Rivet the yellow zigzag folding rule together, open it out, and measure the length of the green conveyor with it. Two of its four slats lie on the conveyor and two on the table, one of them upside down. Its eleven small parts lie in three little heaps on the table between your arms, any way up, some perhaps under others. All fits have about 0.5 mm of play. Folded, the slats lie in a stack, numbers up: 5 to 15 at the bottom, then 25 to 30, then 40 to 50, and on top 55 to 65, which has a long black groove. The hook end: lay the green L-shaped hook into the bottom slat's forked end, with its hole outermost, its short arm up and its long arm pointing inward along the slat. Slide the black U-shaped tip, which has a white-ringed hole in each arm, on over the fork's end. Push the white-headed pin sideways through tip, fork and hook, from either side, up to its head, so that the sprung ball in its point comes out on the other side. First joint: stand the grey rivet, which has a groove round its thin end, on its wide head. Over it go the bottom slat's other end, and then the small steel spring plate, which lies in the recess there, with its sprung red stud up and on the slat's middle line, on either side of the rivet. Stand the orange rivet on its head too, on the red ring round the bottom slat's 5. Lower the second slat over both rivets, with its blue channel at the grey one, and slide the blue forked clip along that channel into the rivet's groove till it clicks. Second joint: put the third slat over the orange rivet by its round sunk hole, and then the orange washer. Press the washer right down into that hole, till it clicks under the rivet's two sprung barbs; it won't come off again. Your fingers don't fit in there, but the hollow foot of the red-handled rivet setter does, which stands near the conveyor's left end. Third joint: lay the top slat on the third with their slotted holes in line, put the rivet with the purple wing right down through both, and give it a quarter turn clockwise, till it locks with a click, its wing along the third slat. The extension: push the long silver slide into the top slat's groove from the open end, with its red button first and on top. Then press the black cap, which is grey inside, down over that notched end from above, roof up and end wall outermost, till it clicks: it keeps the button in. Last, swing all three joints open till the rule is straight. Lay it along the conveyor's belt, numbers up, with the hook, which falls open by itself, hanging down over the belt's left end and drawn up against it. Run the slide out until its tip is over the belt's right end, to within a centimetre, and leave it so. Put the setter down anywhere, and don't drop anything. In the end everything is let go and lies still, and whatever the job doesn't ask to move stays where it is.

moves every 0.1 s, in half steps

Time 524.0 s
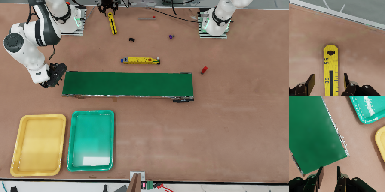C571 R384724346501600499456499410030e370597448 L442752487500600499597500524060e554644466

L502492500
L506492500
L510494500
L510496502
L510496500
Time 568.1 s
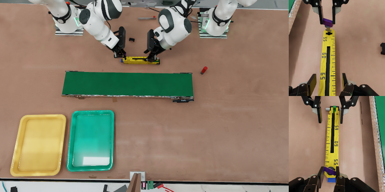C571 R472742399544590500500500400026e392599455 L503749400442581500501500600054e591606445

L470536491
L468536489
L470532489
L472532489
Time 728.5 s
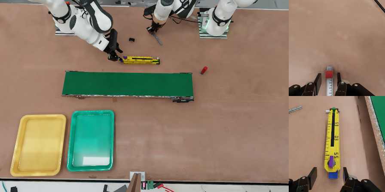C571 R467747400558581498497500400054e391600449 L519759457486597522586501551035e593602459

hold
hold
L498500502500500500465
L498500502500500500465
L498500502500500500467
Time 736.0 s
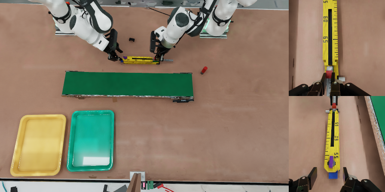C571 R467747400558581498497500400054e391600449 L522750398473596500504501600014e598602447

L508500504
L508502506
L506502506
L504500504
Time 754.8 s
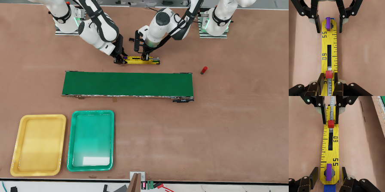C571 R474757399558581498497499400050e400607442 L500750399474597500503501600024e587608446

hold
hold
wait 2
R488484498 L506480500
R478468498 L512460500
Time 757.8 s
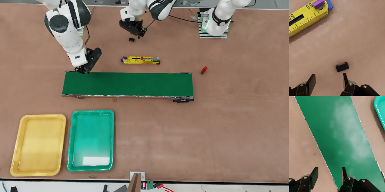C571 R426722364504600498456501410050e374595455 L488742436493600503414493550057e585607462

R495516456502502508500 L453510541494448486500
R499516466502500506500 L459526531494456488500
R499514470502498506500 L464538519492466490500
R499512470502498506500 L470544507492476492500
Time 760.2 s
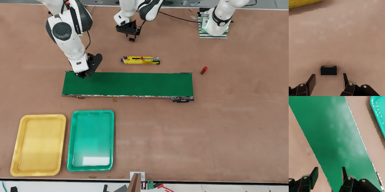C571 R425724360501600500456501410050e377597450 L481755443501600500403501524057e572617467

R502500496 L504498500
R502500496 L504498500
R502500496 L504498500
R502500496 L504498502
L504498502
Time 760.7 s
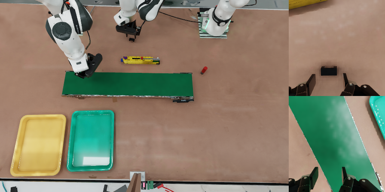C571 R425724359501600500456500410050e377597450 L481755443501600500403501524057e572617467

L504498502
L504498502
L504498502
L504498502
L504498502
L504498502
L504498502
L504498502
L504498502
L504498502
L504498502
L502508502
L502516502
L500516500
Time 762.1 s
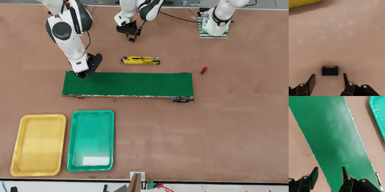C571 R425724359501600500456500410050e377597450 L482756443501600500403501524057e572617467

L498522500
L494526500
L494530500
L492528498
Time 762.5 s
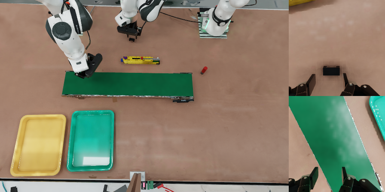C571 R425724359501600500456500410050e377597450 L483757443501600500403501523057e572617467

L490530498
L490532496
L488530496
L488528496
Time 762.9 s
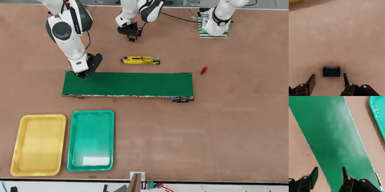C571 R425724359501600500456500410050e377597450 L483759443501600500403501523057e571618468

L488524496
L488520494
L488518494
L486518494
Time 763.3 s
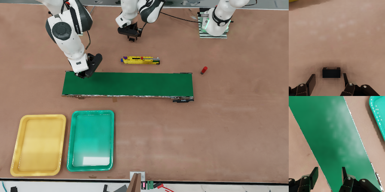C571 R425724359501600500456500410050e377597450 L483760443501600500403501523057e571618468

L488516496
L488512496
L488506496
L490502498
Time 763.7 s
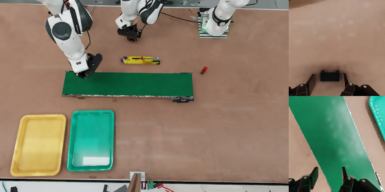C571 R425724359501600500456500410050e377597450 L482762443501600500403501524057e569620467

L494498498
hold
hold
L504498502
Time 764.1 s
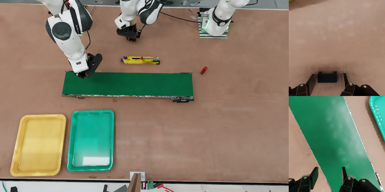C571 R425724359501600500456500410050e377597450 L481762442500600500403500524057e569620467

L504498502
L504498502
L504498502
L504498502
L504498502
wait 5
L502496500
L502496500
L502496500
L502496500
L502496500
L502496500
L502496500
L502496500
L502496500
hold
hold
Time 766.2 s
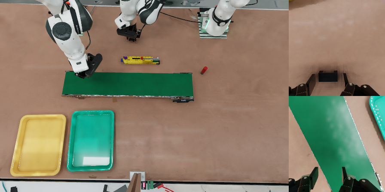C571 R425724359501600500456500410050e377597450 L482762443501600500403501524057e569620467

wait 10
L502500498
L502500498
hold
hold
hold
hold
L500500500498500502460
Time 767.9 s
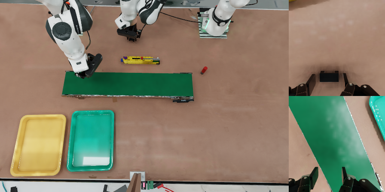C571 R425724359501600500456500410050e377597450 L482762442501600500403501524056e569620467

L500500500498500502460
L498500500498500502460
L498500500498500502460
L498502500498500502464
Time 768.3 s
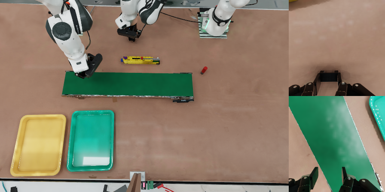C571 R425724359501600500456500410050e377597450 L482762442501600500403501524036e570619467

L498502502498500500464
L498502502500500500464
hold
hold
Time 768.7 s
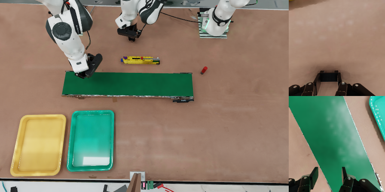C571 R425724359501600500456500410050e377597450 L482762443500600500403500524036e570619467

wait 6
L500482498
L500464498500502500490
L512428484500516500490
L527398469500530498490
L547398455500544496490
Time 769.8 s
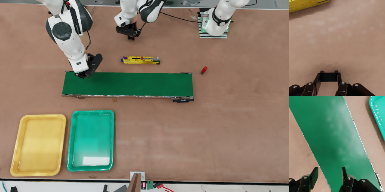C571 R425724359501600500456500410050e377597450 L482754440499600499405499531036e573616466

L561412445500550496490
L569442441500554496490
L571468439500556496490
L569482441500558496490
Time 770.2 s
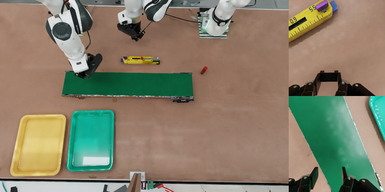C571 R425724359501600500456500410050e377597450 L489745431500600499416500554036e581609462

L565488443500558496490
L559486443500558498490
L555484443500558500490
L553482443500558500490
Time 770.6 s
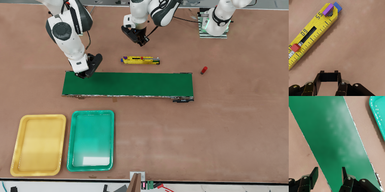C571 R425724359501600500456500410050e377597450 L498745421501600500434501575036e585607459

L553482443498560502490
L553482443498560502490
L553482445498558502490
L553482445500558502490
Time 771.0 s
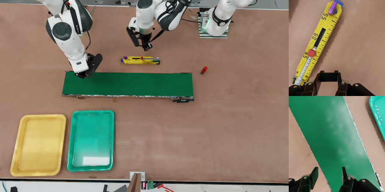C571 R425724359501600500456500410050e377597450 L505744412501600500458500591036e589605455

L551482443500558502490
L549482443498558502490
L547484445498556500490
L533486463498542500490
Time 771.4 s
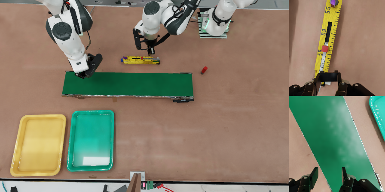C571 R425724359501600500456500410050e377597450 L512743404501600500483500599036e592604452

L527494469498536502490
L524502476498532502490
L520504478498528502490
L516510484498520500490
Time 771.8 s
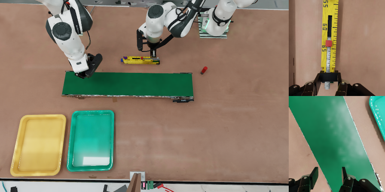C571 R425724359501600500456500410050e377597450 L516744400501600500497500600036e593603451

L508512490498514500490
L502516494498510500490
L498518494498508500490
L498520492498506500490
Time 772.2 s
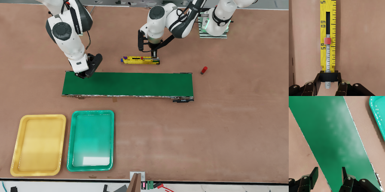C571 R425724359501600500456500410050e377597450 L517745400501600500500500600036e593604451

L496522490498506500490
L496526488498506500490
L494524488
L494520490
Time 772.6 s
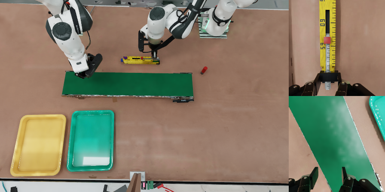C571 R425724359501600500456500410050e377597450 L518747400501600500500500600036e592604450

L492516490
L492512490
L492510490
L492510490
